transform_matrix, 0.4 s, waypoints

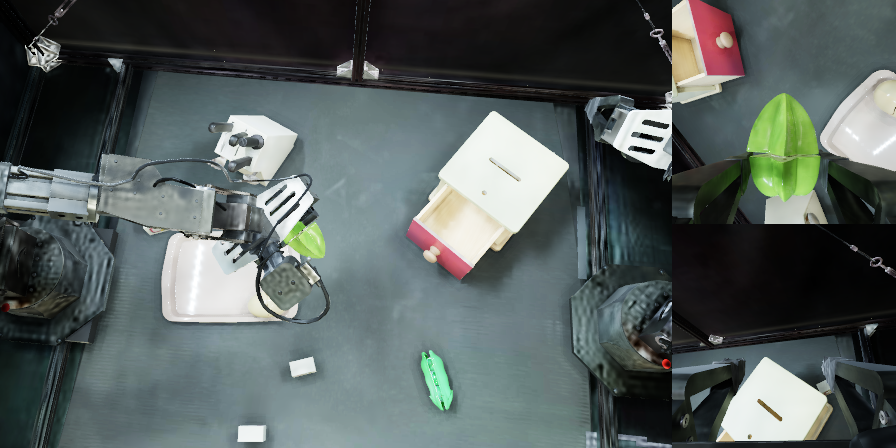R 227 -329 297, 74 22 -63, 3 -95 -30, 63. L 79 63 170, 20 -40 -89, -58 69 -44, 49. Camera -151 -3 911, 31 2 -95, 9 -100 1
right matrix: 0.670 0.033 0.742 0.227 -0.200 -0.954 0.224 -0.329 0.715 -0.299 -0.632 0.297; gripper: 0.063
left matrix: -0.793 -0.576 0.199 0.079 -0.602 0.690 -0.401 0.063 0.094 -0.438 -0.894 0.170; gripper: 0.049

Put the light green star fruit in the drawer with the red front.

right matrix: 0.670 0.041 0.741 0.227 -0.191 -0.955 0.226 -0.329 0.717 -0.293 -0.632 0.297
left matrix: -0.941 -0.012 0.338 0.105 -0.173 0.877 -0.448 -0.050 -0.291 -0.480 -0.828 0.186; gripper: 0.045
